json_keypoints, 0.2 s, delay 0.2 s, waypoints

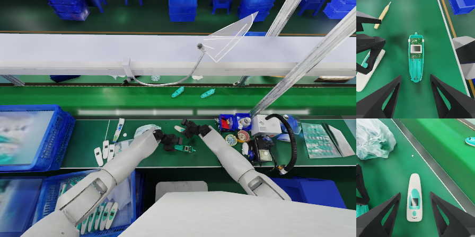R 524 -4 47, 38 60 -71, 85 -53 1, 66. L 400 54 45, -11 -56 -82, -98 18 1, 63. Base. Camera 159 59 963, 44 -2 -90, -2 -100 2
{"right": {"points": [478.3, -76.1, 131.6, 487.2, 18.2, 46.2, 560.3, -27.1, 47.2]}, "left": {"points": [413.2, 121.3, 143.0, 359.2, 61.5, 44.9, 440.8, 46.3, 44.4]}, "base": [0.0, 0.0, 0.000]}

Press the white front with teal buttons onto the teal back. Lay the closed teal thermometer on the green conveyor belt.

{"right": {"points": [477.0, -76.7, 122.6, 484.7, 18.4, 38.0, 558.2, -26.3, 38.2]}, "left": {"points": [413.9, 121.2, 136.0, 359.6, 61.3, 38.0, 441.6, 46.2, 37.3]}, "base": [-0.3, 0.0, 0.000]}
